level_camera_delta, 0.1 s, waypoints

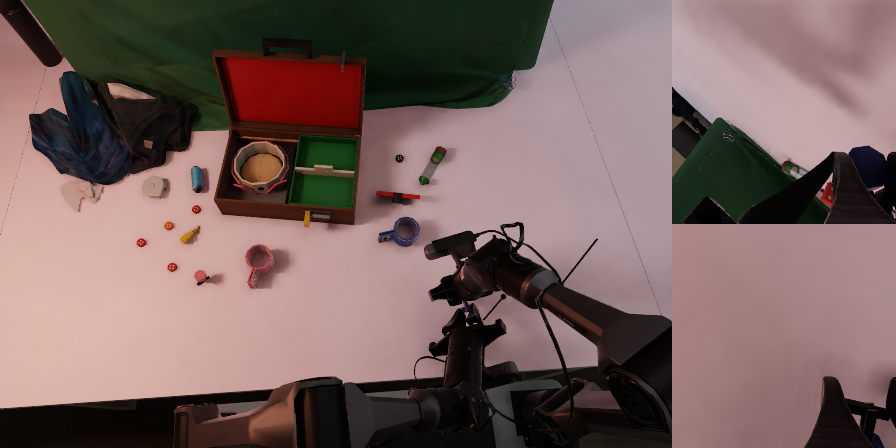R 225 855 245, 2 100 9, 96 -5 28, 32. L 237 855 201, 28 55 78, -75 64 -18, 22. Camera 903, -2 91 42, 100 2 0

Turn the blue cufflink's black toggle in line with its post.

R505501495498500499499 L499499501500499500493
